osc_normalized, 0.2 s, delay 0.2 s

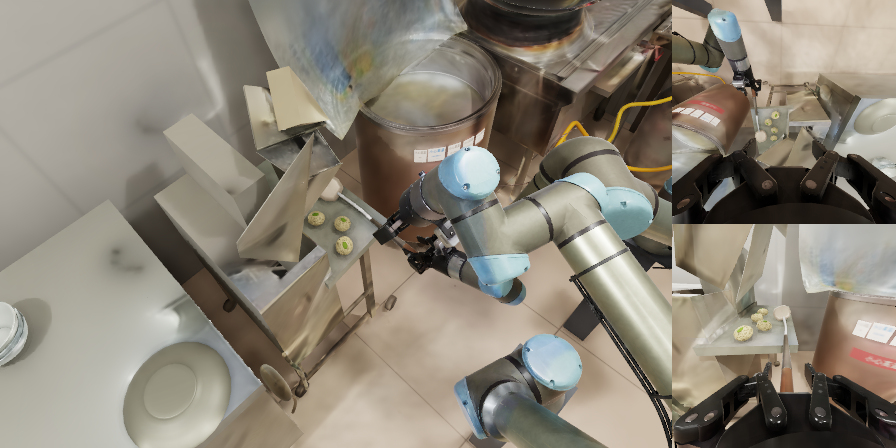R 469 191 710, 90 -1 -44, 0 -100 3, 55. L 374 367 1122, 49 1 -87, -1 100 0, 88. Camera 3 750 1899, 48 -31 -82, -68 -73 -12

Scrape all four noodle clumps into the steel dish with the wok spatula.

[0.012, -0.001, -0.021, 0.000, 0.000, 0.000, -0.06, 0.000, 0.000, 0.000, 0.000, 0.000, 0.000, -1.00]
